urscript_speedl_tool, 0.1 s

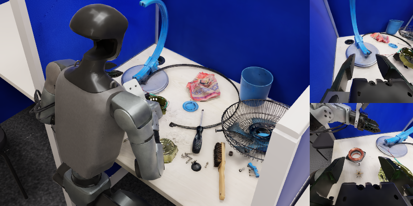R -100 878 966, -54 43 73, 81 0 59, 81. L -142 885 1157, 84 26 47, 49 -1 -87, 50. Camera 992, 0 67 74, 100 0 0

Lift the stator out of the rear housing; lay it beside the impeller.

speedl(in_tool([0.000, 0.025, -0.043, -0.08, 0.06, -0.02]), a=5) # right
rq_move(0) # right
speedl(in_tool([0.000, 0.000, 0.000, 0.00, 0.00, 0.00]), a=5) # left
rq_move(99) # left
